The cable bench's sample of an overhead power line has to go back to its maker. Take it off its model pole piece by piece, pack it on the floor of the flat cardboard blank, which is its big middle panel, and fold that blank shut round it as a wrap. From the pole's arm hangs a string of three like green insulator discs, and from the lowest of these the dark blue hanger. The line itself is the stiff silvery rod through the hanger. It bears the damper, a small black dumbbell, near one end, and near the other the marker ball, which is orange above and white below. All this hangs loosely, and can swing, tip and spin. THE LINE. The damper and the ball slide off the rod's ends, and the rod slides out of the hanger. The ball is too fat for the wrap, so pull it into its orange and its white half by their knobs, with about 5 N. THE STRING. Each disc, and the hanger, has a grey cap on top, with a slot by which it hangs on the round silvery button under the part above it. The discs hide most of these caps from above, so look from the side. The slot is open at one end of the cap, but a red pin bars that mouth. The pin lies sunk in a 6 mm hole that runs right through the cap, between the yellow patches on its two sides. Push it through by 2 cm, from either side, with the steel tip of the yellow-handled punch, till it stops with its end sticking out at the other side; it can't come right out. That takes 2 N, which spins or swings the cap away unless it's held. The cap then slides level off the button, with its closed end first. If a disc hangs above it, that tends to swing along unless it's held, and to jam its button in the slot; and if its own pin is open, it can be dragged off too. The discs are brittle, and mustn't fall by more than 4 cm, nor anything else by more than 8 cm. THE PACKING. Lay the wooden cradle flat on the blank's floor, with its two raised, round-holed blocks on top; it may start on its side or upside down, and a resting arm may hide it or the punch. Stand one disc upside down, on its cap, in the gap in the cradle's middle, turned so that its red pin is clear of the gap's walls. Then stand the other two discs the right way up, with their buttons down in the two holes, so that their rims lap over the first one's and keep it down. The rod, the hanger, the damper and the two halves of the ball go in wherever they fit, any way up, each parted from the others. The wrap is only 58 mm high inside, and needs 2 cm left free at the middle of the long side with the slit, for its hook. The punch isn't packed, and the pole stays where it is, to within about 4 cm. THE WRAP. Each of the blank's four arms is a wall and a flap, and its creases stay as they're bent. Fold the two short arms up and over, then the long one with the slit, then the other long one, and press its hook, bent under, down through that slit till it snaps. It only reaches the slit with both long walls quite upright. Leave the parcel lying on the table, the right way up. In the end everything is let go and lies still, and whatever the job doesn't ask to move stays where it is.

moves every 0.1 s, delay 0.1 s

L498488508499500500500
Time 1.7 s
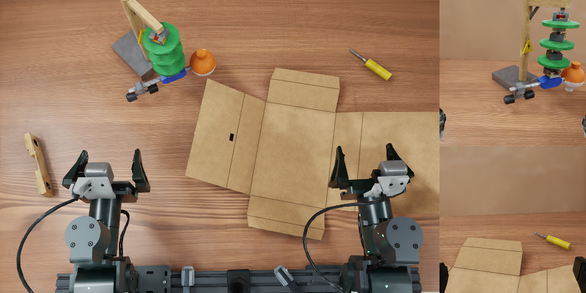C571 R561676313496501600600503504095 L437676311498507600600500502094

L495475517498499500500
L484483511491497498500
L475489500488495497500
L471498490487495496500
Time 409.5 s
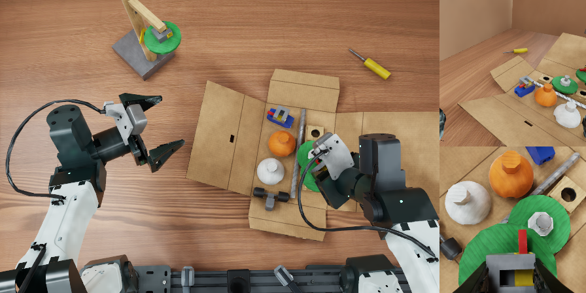C571 R542699306466583545579500561033 L469671324588517545546499411095

R500506500
R501510500501500499490
R501512499
R501508499
R501507499501500500490
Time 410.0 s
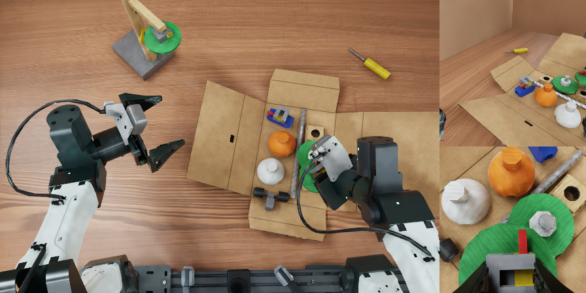C571 R542702306466582545579499561033 L469671324588517545546499411095

R501507500
R501509499
R501509499501500500490
R501508499
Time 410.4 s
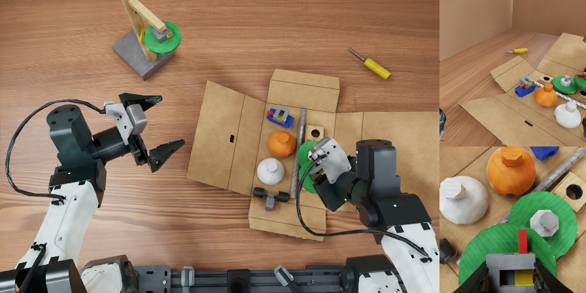C571 R542704306466582546579498561033 L469671324588517545546499411095

R501505499
hold
hold
hold
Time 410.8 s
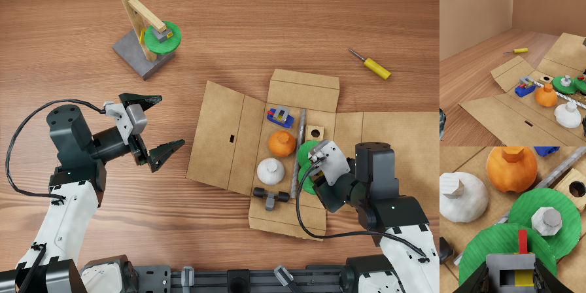C571 R542706306466581547579498561033 L469671324588517545546499411095

R501503499498501499490
R500506499497501499490
R500506499497500499490
R501508498496500499490
R501510497495500499490
R500508498496500499490
R500505499
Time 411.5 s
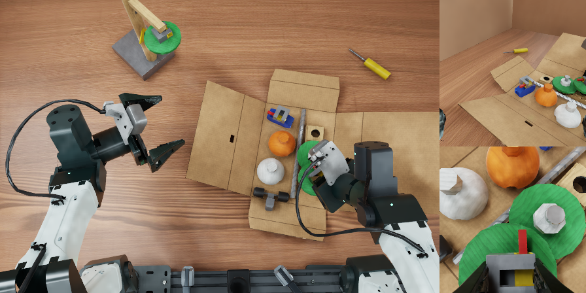C571 R542707306466583545579499561033 L469671324588517545546499411095

R501503498
R501503498
R501503498
R500503498
R501503498
R501503498
R501503498
R501503498
R501503498
R500503498
R500502499
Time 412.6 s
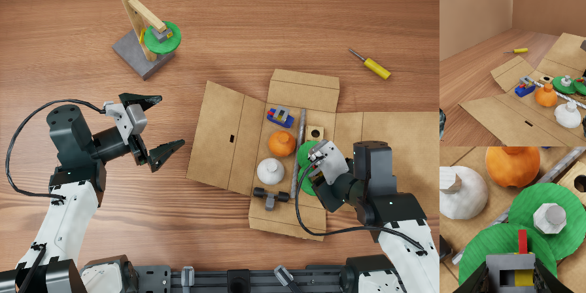C571 R542708306466583544579500561033 L469671324588517545546499411095

hold
hold
hold
hold
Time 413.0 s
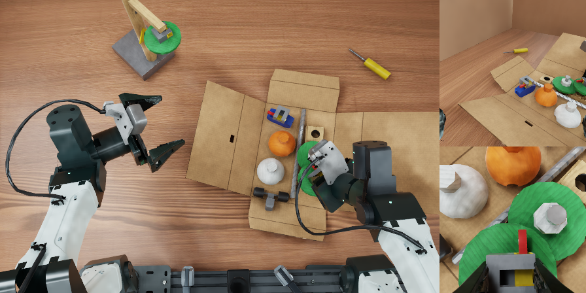C571 R542708305466583543579500561033 L469671324588517545546499411095

hold
R501500499500501500514
R501500499500501500514
R500501499499501500512
R500501499
hold
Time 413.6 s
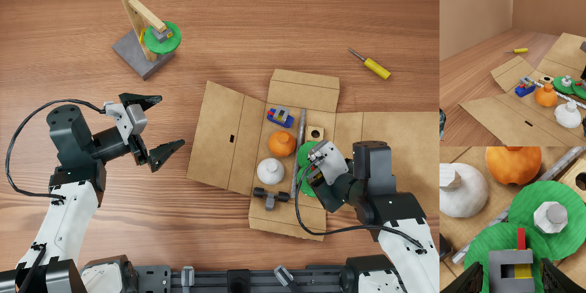C571 R542708305466584543579500561045 L469671324588517545546499411095

hold
hold
hold
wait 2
R501490500 L499496508495494503500
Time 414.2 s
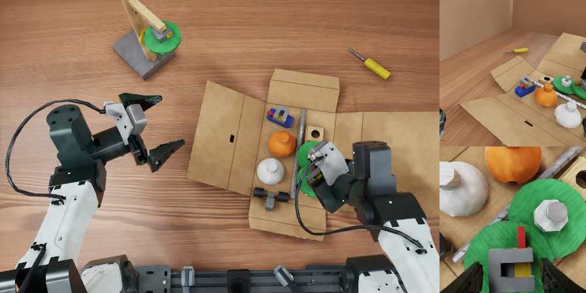C571 R542709305467584543579500561045 L469671324588517545546499411095

R501481500 L497492516490488505500
R501470504 L496486522489484507500
R501459510507500500500 L497482524490483509500
R500458510507499501500 L496483525489481508500
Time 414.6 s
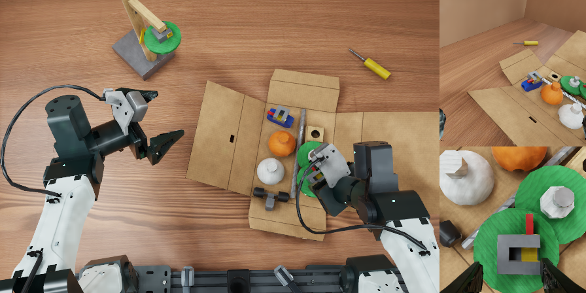C571 R543706302467587538579504561045 L467670329581527551556489418095

R500459509506499500500 L495484527488480509500
R513465513505499500500 L494486524488480508500
R527471518505499499500 L494487523490482507500
R531476519505497499500 L494493520491484506500
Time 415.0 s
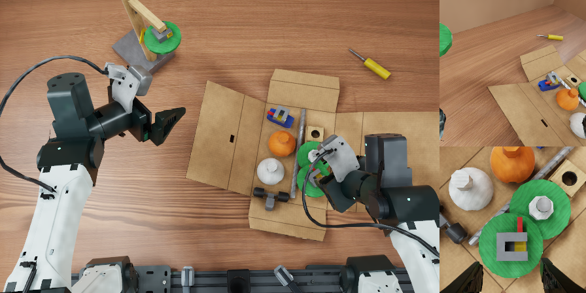C571 R546697303469586539581503558045 L466665336568542560570485430095

R531479519505493499506 L495496520490484506500
R531477520505491499506 L496495519490484506500
R530477520506491499500 L496493519492484506500
R531476520507491498500 L495492519492484507500
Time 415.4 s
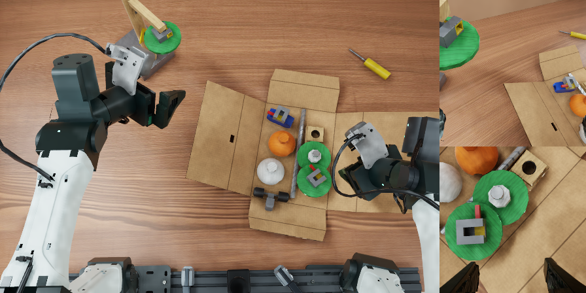C571 R558694307471588536583505556050 L465663341556553564580484443095

R533477520507491498500 L494493519492483507500
R532478520506491498500 L495492519493484507500
R533479520506492498507 L494492519494484508500
R534478520506492497507 L494492519494483508500
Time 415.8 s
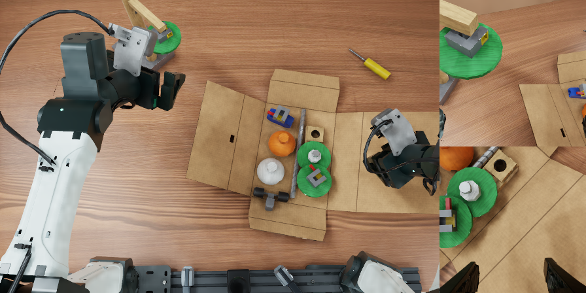C571 R570689311470589534582505558052 L463660347542563565589486456095

R534479520506493497500 L495492518494484508500
R533480519506493497500 L494492518494484508500
R530482517505494498500 L495493517495485508500
R527483516505494498500 L495494515497487507500
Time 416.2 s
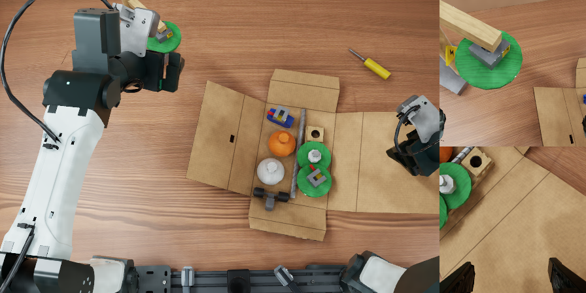C571 R581685316471590533580504560057 L462657352527571565595492469095

R523485515505495498500 L496495512498488506500
R517487512505495498500 L497497509498491504500
R510490509505496499500 L499500509498492503500
R505492507505497499500 L500504510498494502500
